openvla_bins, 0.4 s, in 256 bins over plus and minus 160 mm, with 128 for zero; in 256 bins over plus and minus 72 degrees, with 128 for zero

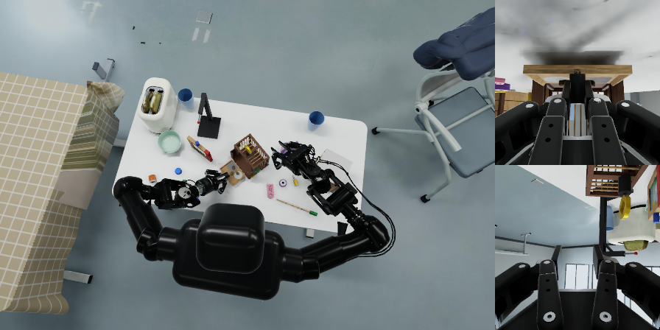R 119 -74 1222, -49 -51 71, -79 60 -12, 38. L -101 52 1443, 66 -32 68, -61 -76 23, 16. Camera 1444, -1 -28 -96

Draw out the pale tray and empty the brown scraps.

128 128 128 128 128 128 111 83 138 87 129 127 120 6
